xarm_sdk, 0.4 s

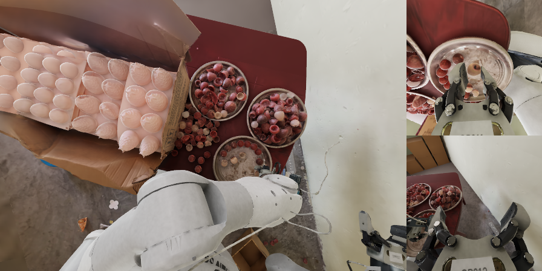R 456 -350 297, 92 25 -29, 25 -97 -2, 126. L 359 -108 59, 5 -16 -99, -94 -34 1, 29. Camera 389 200 704, -3 -2 -100, 53 -85 0
right.set_servo_cartesian([455.5, -350.1, 297.4, -176.6, -73.0, 11.4])
right.set_gripper_position(850)
left.set_servo_cartesian([358.6, -108.0, 59.1, 179.5, -9.8, -70.2])
left.set_gripper_position(197)

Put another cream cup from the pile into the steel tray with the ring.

left.set_servo_cartesian([357.8, -121.6, 39.3, 179.5, -10.1, -69.7])
left.set_gripper_position(157)
